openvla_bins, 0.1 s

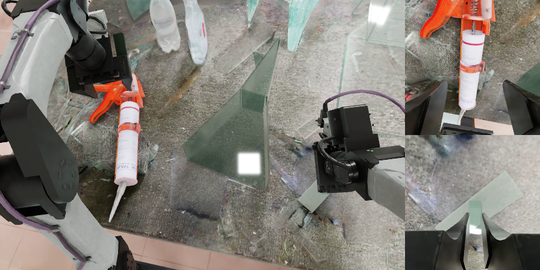R 267 102 696, 8 8 99, 99 -7 -7, 16. L -202 -103 708, 7 16 99, 98 -20 -4, 75. Camera 709, -10 -47 -88

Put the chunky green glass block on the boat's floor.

127 123 118 128 128 128 9 128 128 128 128 128 128 222
